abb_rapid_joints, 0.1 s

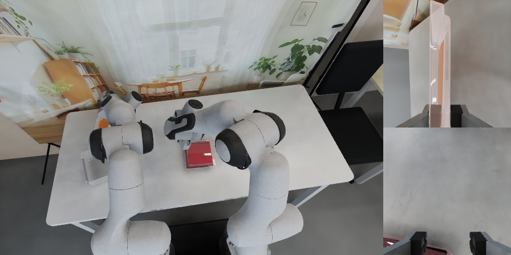R joints 6 24 20 -126 25 155 -54, 511 51 126, -1 34 -94, 98 18 6, 42. L joints -3 49 15 -90 47 132 18, 675 436 91, -2 70 -71, -2 -71 -70, 9. Camera -131 20 1182, 55 -4 -83, -10 -99 -2
T_ROB_R: MoveAbsJ [6.1,24.5,19.7,-125.8,24.5,154.6,-53.7], vmax, fine, tool0;
T_ROB_R: g_MoveTo 42.3;
T_ROB_L: MoveAbsJ [-3.0,48.9,15.1,-90.2,47.0,132.3,18.2], vmax, fine, tool0;
T_ROB_L: g_MoveTo 8.8;

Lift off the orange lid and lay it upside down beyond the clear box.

T_ROB_R: g_MoveTo 41.8;
T_ROB_L: MoveAbsJ [-4.7,53.3,17.0,-85.2,48.7,130.1,15.3], vmax, fine, tool0;
T_ROB_L: g_MoveTo 0.0;
